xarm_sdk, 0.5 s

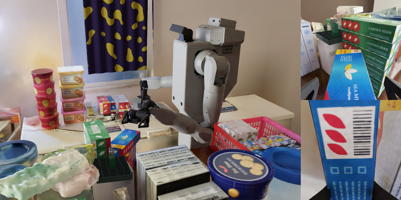R 134 -691 -134, 1 0 -100, 100 5 1, 39. L 562 368 215, 70 71 -6, 71 -70 1, 89. Camera 926 1636 820, -32 -88 -34, -94 34 0
right.set_servo_cartesian([134.3, -691.3, -134.4, 179.4, -0.2, 92.8])
right.set_gripper_position(366)
left.set_servo_cartesian([561.7, 368.1, 214.9, 173.7, -86.4, 51.8])
left.set_gripper_position(837)

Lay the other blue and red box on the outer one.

right.set_servo_cartesian([130.1, -692.3, -106.0, 179.7, -0.4, 93.0])
right.set_gripper_position(0)
left.set_servo_cartesian([559.0, 358.5, 214.0, 173.5, -86.4, 48.8])
left.set_gripper_position(846)
